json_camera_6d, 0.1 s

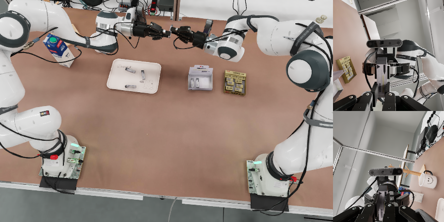R 34 -404 1033, -93 -37 10, 4 16 99, 14. L 7 -383 1031, 98 20 -7, -4 -16 -99, 15. Camera 1085, 2 -41 -91
{"right": {"position": [0.034, -0.404, 1.033], "rotation": [0.378, -0.917, 0.129, 0.040, 0.155, 0.987], "gripper": 0.014}, "left": {"position": [0.007, -0.383, 1.031], "rotation": [0.211, -0.966, 0.153, -0.036, -0.164, -0.986], "gripper": 0.015}}

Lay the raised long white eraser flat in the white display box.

{"right": {"position": [0.034, -0.404, 1.033], "rotation": [0.378, -0.917, 0.129, 0.041, 0.156, 0.987], "gripper": 0.000}, "left": {"position": [0.007, -0.383, 1.032], "rotation": [0.217, -0.964, 0.153, -0.038, -0.165, -0.986], "gripper": 0.028}}
